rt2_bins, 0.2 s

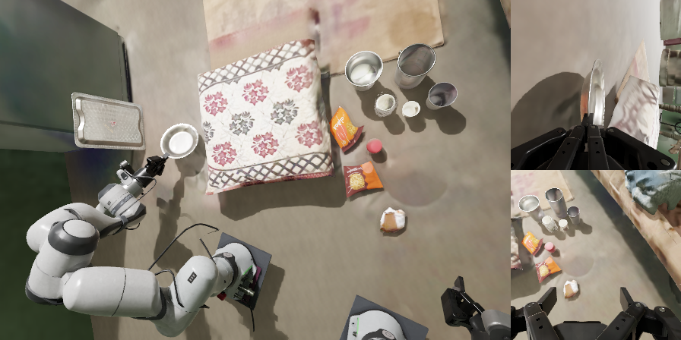R 349 -333 334, 46 -1 -89, 2 -100 2, 88. L 297 743 -36, 79 -17 -59, 57 -12 81, 3. Camera 491 -58 961, -11 35 -93, 29 -88 -36

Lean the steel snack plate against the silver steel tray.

0 128 128 128 128 128 128 0 128 128 128 128 128 128 255
